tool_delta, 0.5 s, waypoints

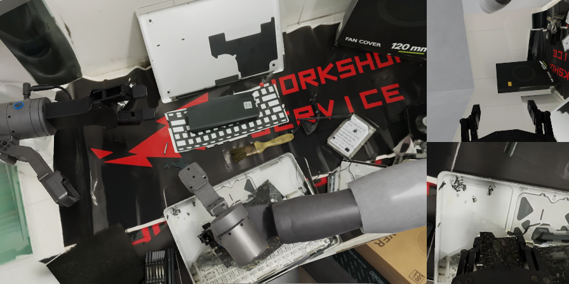R 7 854 102, -13 98 17, 80 0 60, 52. L -103 526 242, 99 0 15, 0 100 0, 72. Camera 894, 0 95 33, 100 0 0

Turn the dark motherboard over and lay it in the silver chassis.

R498501512500500500459 L500500500500500500501
